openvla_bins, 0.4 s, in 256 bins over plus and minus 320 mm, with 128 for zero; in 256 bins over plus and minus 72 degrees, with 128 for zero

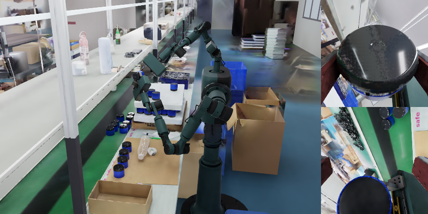R -110 -206 2036, -70 70 12, 67 71 -21, 76. L -147 -194 1967, -27 -73 62, 47 -66 -58, 59. Camera 897, 0 -94 -34

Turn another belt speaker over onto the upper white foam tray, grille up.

126 126 121 122 127 129 226 128 128 128 128 128 128 131
